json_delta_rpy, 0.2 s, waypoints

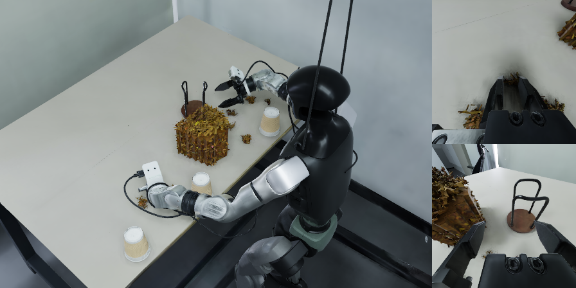R 436 -132 99, 62 70 -37, 74 -67 -3, 82. L 399 240 10, 70 -37 -61, -47 -88 0, 22. Camera -321 786 1145, 44 -52 -73, -76 -65 0

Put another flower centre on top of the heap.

{"right": {"position": {"x": -0.1, "y": -0.1, "z": -0.2}}, "left": {"position": {"x": -0.1, "y": -0.1, "z": 0.0}, "rotation": {"roll": -0.1, "pitch": 0.1, "yaw": 0.0}, "grip": 0.23}}
